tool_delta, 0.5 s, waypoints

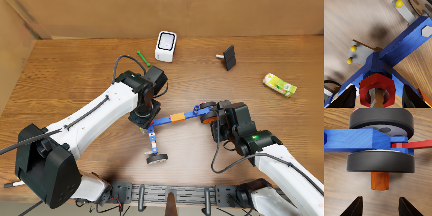R 180 669 202, -16 87 47, 97 5 24, 37. L -82 624 214, -1 100 0, 54 0 84, 44. Camera 748, -4 92 38, 100 5 0

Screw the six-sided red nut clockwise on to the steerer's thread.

R500500500500500500501 L499499509501500500490
